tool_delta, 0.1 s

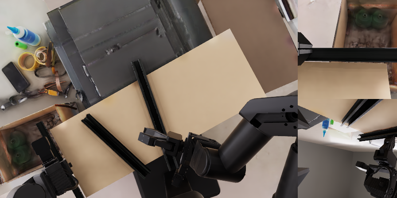R -31 737 -120, -95 13 28, -15 -99 -7, 66. L -347 843 -269, -33 93 -17, 81 37 45, 3. Camera 910, -2 100 -1, 100 2 0

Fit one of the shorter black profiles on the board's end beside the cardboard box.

R500500500500500500501 L500503504500500501497
